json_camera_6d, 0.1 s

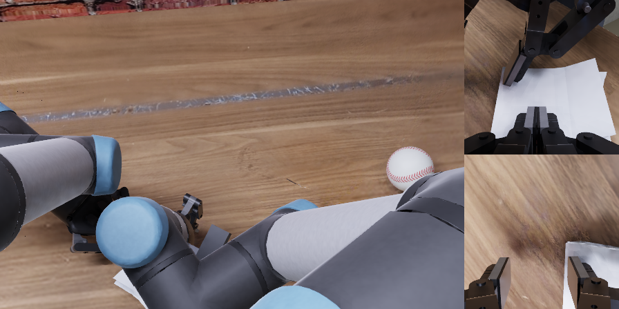R -74 133 950, 12 18 98, -46 88 -11, 40. L -149 143 956, 72 66 20, -51 70 -49, 1. Camera 888, 0 -58 -81
{"right": {"position": [-0.074, 0.133, 0.950], "rotation": [0.882, 0.432, -0.189, -0.456, 0.884, -0.107], "gripper": 0.040}, "left": {"position": [-0.149, 0.143, 0.956], "rotation": [0.466, -0.257, -0.847, -0.512, 0.702, -0.495], "gripper": 0.001}}

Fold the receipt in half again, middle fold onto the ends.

{"right": {"position": [-0.072, 0.134, 0.956], "rotation": [0.881, 0.432, -0.192, -0.456, 0.883, -0.108], "gripper": 0.040}, "left": {"position": [-0.149, 0.143, 0.956], "rotation": [0.466, -0.257, -0.847, -0.512, 0.702, -0.495], "gripper": 0.000}}
